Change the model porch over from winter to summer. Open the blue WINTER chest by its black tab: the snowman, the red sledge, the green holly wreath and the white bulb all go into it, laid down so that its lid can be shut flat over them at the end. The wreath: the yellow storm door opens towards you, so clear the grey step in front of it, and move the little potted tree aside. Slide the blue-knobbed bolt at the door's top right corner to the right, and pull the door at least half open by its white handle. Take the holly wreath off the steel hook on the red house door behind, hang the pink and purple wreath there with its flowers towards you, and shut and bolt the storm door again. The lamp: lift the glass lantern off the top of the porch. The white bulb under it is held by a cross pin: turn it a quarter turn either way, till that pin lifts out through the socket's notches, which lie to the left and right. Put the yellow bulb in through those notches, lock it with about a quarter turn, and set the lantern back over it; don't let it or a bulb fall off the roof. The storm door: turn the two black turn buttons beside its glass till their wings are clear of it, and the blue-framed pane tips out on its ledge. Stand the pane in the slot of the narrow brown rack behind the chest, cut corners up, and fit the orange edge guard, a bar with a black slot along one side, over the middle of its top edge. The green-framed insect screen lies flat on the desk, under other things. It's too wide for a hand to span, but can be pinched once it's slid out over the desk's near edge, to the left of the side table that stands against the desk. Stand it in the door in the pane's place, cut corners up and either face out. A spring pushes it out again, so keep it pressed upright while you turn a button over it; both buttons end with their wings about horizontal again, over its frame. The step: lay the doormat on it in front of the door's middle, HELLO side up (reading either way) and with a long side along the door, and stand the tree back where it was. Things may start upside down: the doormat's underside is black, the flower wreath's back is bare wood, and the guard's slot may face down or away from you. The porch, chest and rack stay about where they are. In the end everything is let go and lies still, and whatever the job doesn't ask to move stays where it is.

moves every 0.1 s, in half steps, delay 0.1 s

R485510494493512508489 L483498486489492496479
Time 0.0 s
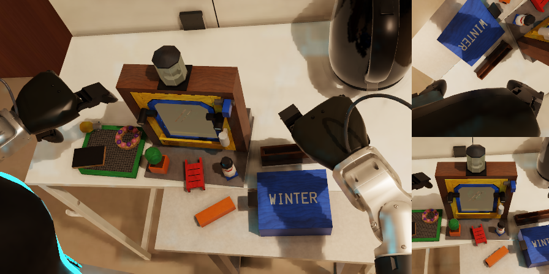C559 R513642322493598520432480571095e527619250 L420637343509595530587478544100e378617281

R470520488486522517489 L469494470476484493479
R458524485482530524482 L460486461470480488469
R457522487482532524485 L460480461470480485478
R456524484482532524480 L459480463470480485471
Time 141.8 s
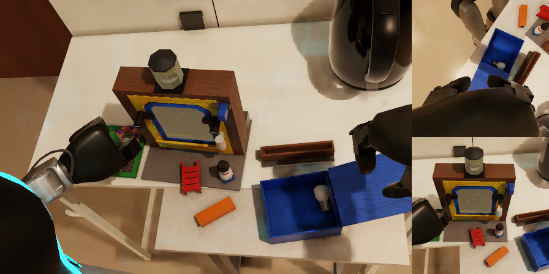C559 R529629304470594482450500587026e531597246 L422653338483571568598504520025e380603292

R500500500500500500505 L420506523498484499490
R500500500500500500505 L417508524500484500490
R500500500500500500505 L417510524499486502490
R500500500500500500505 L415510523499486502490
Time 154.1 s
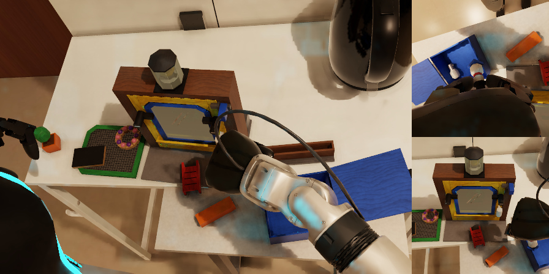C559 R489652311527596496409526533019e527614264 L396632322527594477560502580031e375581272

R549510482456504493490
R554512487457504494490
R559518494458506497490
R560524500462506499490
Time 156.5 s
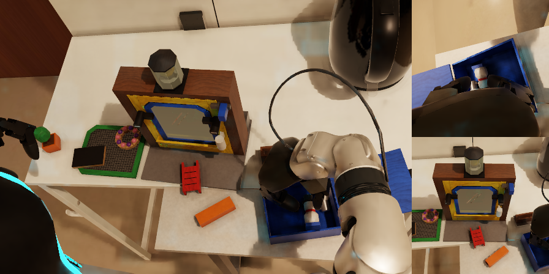C559 R507666308533583454412545518028e521613275 L396632322527594477560502580031e375581272

R499500506501504503508
R499500506502504501507
R496500507502504501506
R496500507502504501506
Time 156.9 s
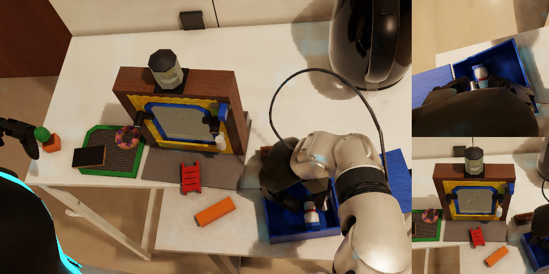C559 R507666308533582454412545518030e521613275 L396632322527594477560502580031e375581272

R496498507502504501506
R496500507502504501506
R496500507502504501505
R496500507503504502505
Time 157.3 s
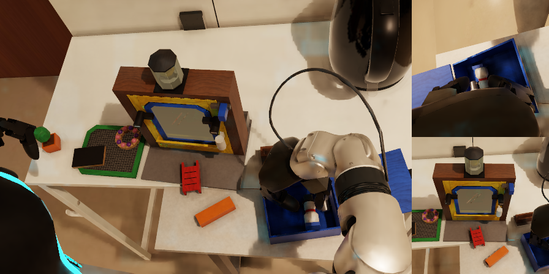C559 R507666308533582454412545518030e521613275 L396632322527594477560502580031e375581272

R496500507503504502505
R496500507503502502505
R497500505501502503505
R497500505501502503505
R497500505502502501505
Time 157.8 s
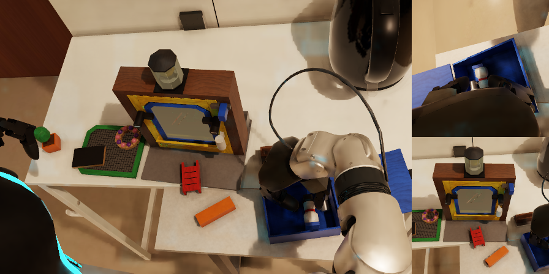C559 R507666308532583454412544518030e521613275 L396632322527594477560502580031e375581272

R498498503502502501505
R498498503502502501505
R498498503502502501505
R498498503502502501505
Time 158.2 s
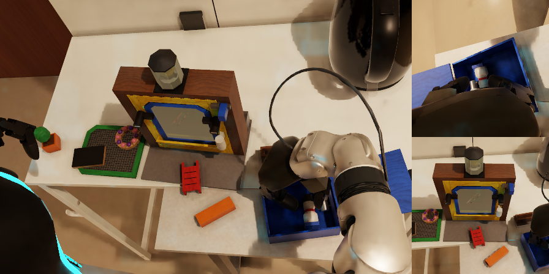C559 R507666309532583454412544519030e521613275 L396632322527594477560502580031e375581272

R499498502502500501505
R499498502500500500505
R500498500500500500505
R497472505500500500505
R492446509500500500505
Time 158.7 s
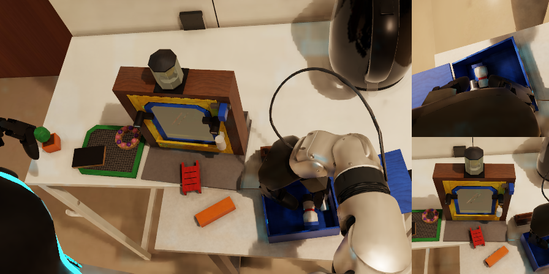C559 R507666309532583453413545520031e522613275 L396632322527594477560502580031e375581272

R482438511505496503505
R473446510513492505505
R457472507524484507508
R441492506533480510508
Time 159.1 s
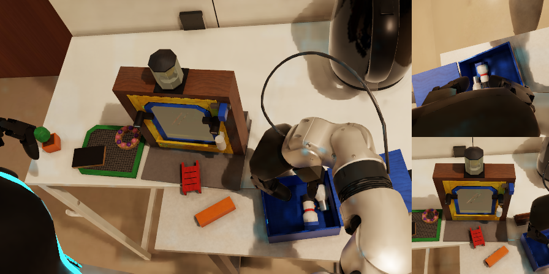C559 R502657310531586460411541518031e523611274 L396632322527594477560502580031e375581272

R435504504539476509511
R438502508542476508510
R438502511543476509511
R437502510543476509510
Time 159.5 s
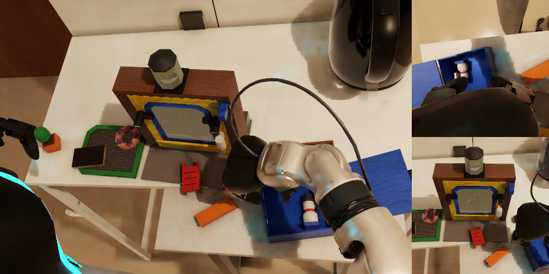C559 R491660310528594483406531513037e524615270 L396632322527594477560502580031e375581272

R435502509543476509511
R437502510542476508510
R460500509530484504508
R468500507527486502507
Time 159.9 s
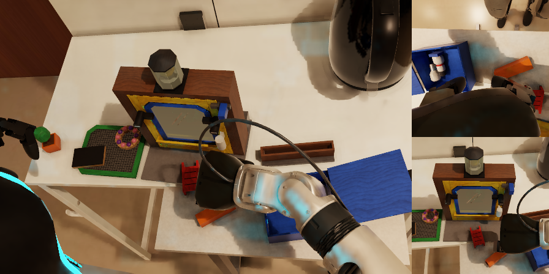C559 R480661311523597508403522507043e522620267 L396632322527594477560502580031e375581272

R467504502524486502506
R462506501523486504506
R474504501517490503506
R480502502515490502505
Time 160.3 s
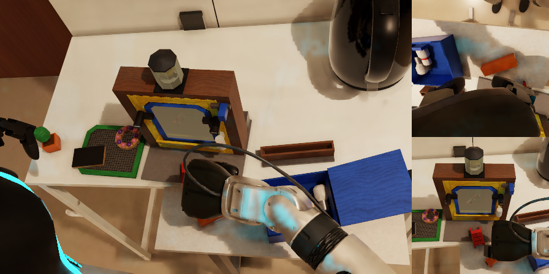C559 R474662311519596521402519503044e521623266 L396632322527594477560502580031e375581272

R481502501513490501505
R480504498513492501505
R482504499512492500505
R482504499511492502505
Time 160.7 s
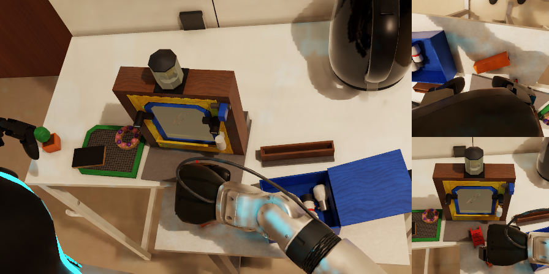C559 R471662311516594528401517500044e520625266 L396632322527594477560502580031e375581272

R482502499511492502505
R485502498509494501505
R492502498507494500505
R495502497
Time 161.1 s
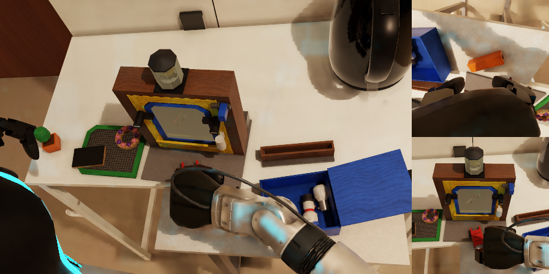C559 R469663312515593533401516498045e519626266 L396632322527594477560502580031e375581272

hold
hold
hold
hold
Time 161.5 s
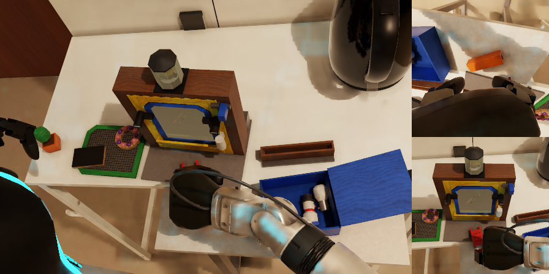C559 R469663312515593533401516498045e519626265 L396632322527594477560502580031e375581272

hold
hold
hold
hold
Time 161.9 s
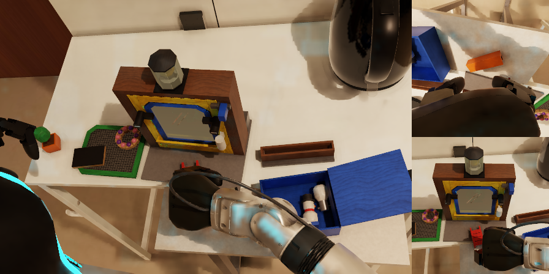C559 R468663311515593534401517497045e518626267 L396632322527594477560502580031e375581272

R477504512
R455508527500496500500
R467510525
R479516525
R477516524
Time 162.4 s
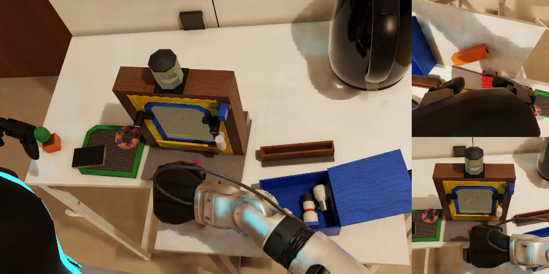C559 R462664315513593534401516495045e513628271 L396632322527594477560502580031e375581272

R474512524499500497500
R488520521
R501524519
R502524517
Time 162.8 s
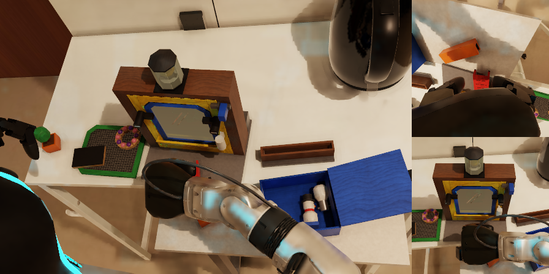C559 R458667318513593534402516494045e510629274 L396632322527594477560502580031e375581272

R502516513
R505514512
R503512511
R505514512
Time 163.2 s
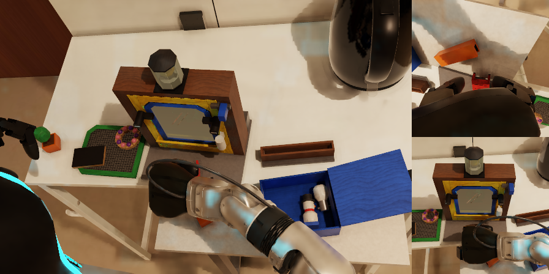C559 R458670319514593533402517494045e509630274 L396632322527594477560502580031e375581272

R503512511
R505510512
R504506509
R503502506
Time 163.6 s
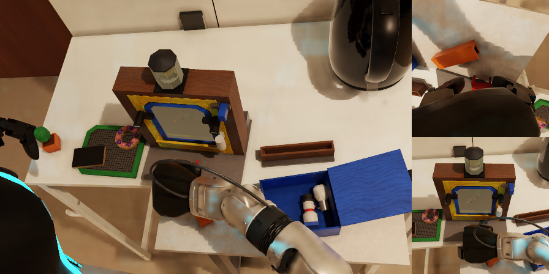C559 R459672320514593533402517494045e508630274 L396632322527594477560502580031e375581272

R501498505501500498460
R500498504501500498460
R501498505501500498465
R502498504501500498473
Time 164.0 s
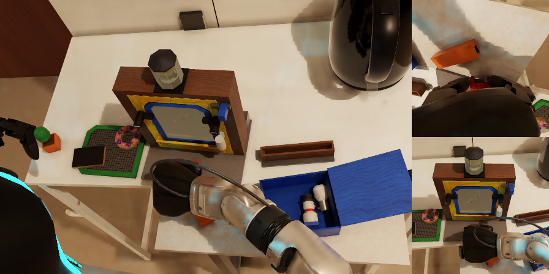C559 R458672320514593534402517494031e508630275 L396632322527594477560502580031e375581272

R501498503500500500473
R499500502500500500473
hold
hold
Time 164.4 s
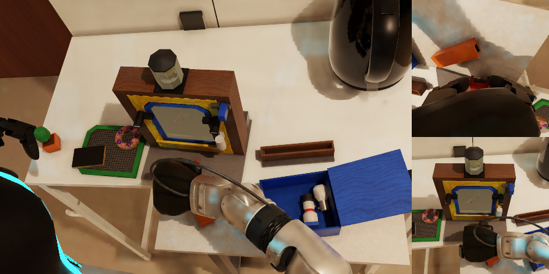C559 R459672321514593534402517494031e508630275 L396632322527594477560502580031e375581272

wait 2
R503480499
R503460499
R530440480492500514490
R561434466484500523490
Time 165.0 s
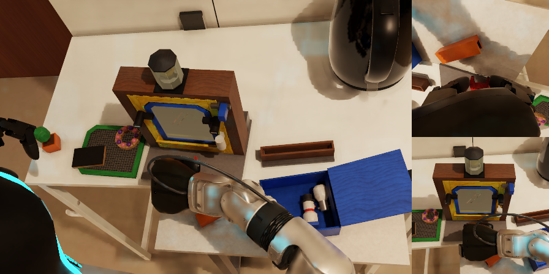C559 R460667320514593533402517494031e511627274 L396632322527594477560502580031e375581272

R572444458481500528490
R558452459483498529490
R555460465483500529490
R537470475488498521490
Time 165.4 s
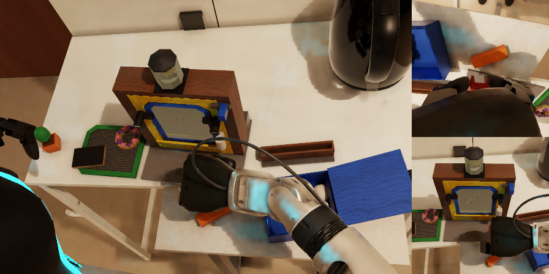C559 R475660313501598522400503494031e522621267 L396632322527594477560502580031e375581272

R542478476487500523490
R555484472483504525490
R570486471481506526490
R570490475481508528490
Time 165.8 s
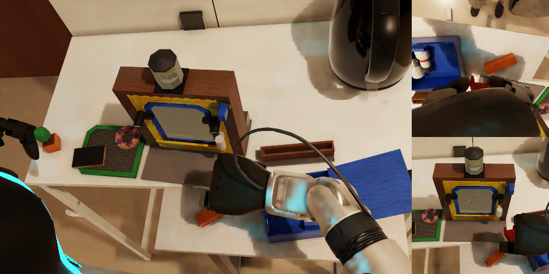C559 R484657308489599513401490495031e526616262 L396632322527594477560502580031e375581272

R570498478481508528490
R553502484486508520490
R548510488488506514490
R543514493489506512490
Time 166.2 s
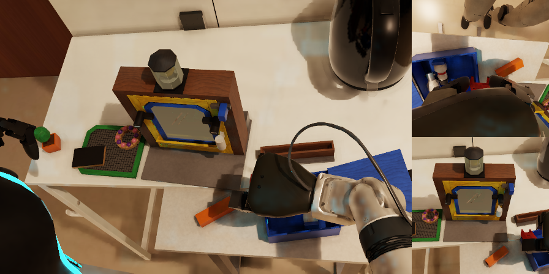C559 R492656305476597505403475500031e528613260 L396632322527594477560502580031e375581272

R538516494489506507490
R524522495493504505490
R514524496
R513524498
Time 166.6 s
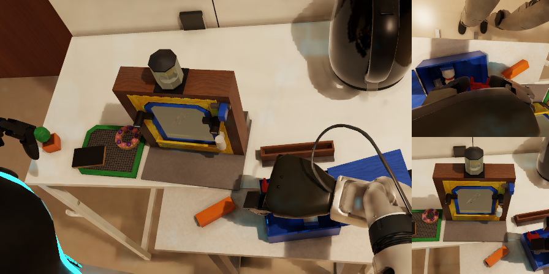C559 R496660304471596501404471502031e527614262 L396632322527594477560502580031e375581272

R512514500
R509514501
R506514501
R509518501
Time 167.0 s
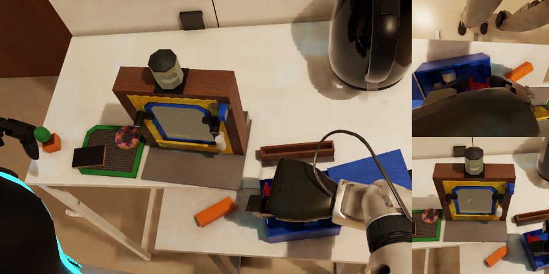C559 R497663304472596501404472502031e526615262 L396632322527594477560502580031e375581272

R509518501
R509516501
R507510500
R507504500
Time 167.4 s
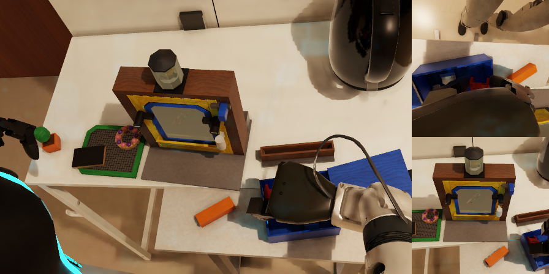C559 R497665304472596500404472502031e526616263 L396632322527594477560502580031e375581272

R507502500500504500522
R507502500500504500522
R507500500500504500517
R505500499500504500511
